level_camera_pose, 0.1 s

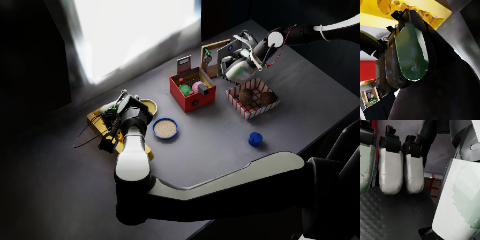R 199 868 989, 10 59 80, 53 -72 46, 19, tips 37 93 77, 40 48 81, 23 72 13, 39 70 2, 56 70 -11. L -134 850 625, 53 84 12, -63 30 72, 0, tips 26 -86 71, 23 -59 74, 15 -74 14, 32 -74 2, 48 -75 -9. Camera 959, 0 78 63, 100 0 0
R550717497510559580553428546019t500500500i500500500m500500500r500500500l500500500 L467712406553584512437530572000t500500500i500500500m500500500r500500500l500500500

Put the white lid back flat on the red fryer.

R551716493510558581553428545000 L467712406553584512437530571000
